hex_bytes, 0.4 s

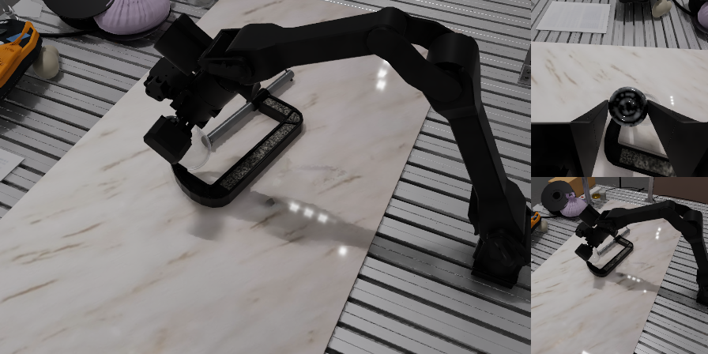R -178 612 659, -58 77 26, 40 -1 92, 49. Camera 737, -3 74 67, 100 4 0

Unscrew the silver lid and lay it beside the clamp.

7C66E685087273B78380D
